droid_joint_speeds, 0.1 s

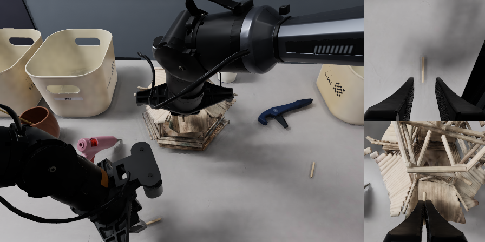R joints 57 109 -83 -25 50 57, 339 -2 137, 48 5 -88, 9 -100 0, 3. L joints -57 85 -33 -19 24 35, 157 75 51, 14 -35 -92, -93 -37 0, 27. Camera -18 -2 463, 71 0 -71, 2 -100 1

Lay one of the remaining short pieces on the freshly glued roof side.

[-0.01, 0.05, 0.02, -0.02, -0.06, 0.03, 1.00, 0.00, 0.00, 0.00, 0.00, 0.00, 0.00, 0.74]
